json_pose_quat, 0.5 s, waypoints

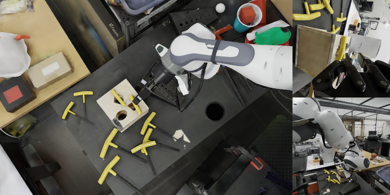R 592 4 191, 7 89 -45, -13 46 88, 28. Camera 474 108 1387, 8 -11 -99, -74 -67 1
{"arm": {"position": [0.592, 0.004, 0.191], "rotation": [0.064, -0.037, 0.852, 0.519], "gripper": 0.028}}

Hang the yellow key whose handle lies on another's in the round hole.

{"arm": {"position": [0.521, 0.078, 0.187], "rotation": [0.022, -0.305, 0.898, 0.316]}}
